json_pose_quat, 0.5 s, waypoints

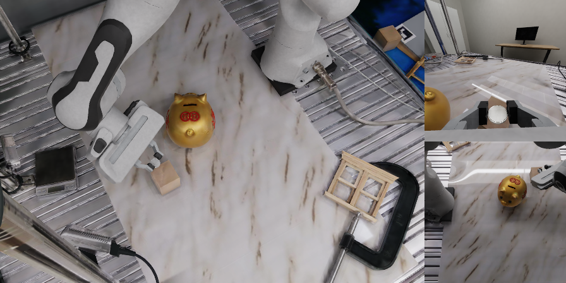R 492 138 115, -45 75 -49, 85 52 1, 24. Camera 576 518 985, -24 -37 -90, -87 48 4
{"arm": {"position": [0.492, 0.138, 0.115], "rotation": [0.439, -0.419, -0.754, -0.251], "gripper": 0.024}}

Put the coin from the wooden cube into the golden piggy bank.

{"arm": {"position": [0.451, 0.123, 0.160], "rotation": [0.323, -0.535, -0.746, -0.232], "gripper": 0.021}}
